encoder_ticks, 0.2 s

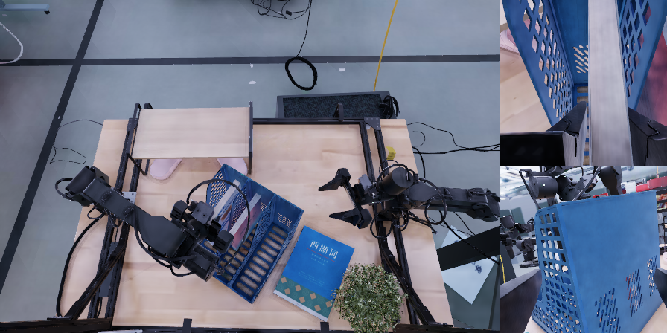R joints -5 3 0 8 -18 13, -35 -219 217, -23 97 9, 95 25 -19, 80. L joints -30 108 99 -81 -45 -87, -78 92 220, 60 -37 -71, -54 -84 -2, 17. Camera -310 -36 1041, 42 4 -91, 2 -100 -3
1993,2081,2044,2141,1841,2193,80,1710,3279,3174,1132,1540,1057,17

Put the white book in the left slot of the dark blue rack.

1993,2081,2044,2141,1841,2193,80,1716,3278,3168,1139,1541,1069,0
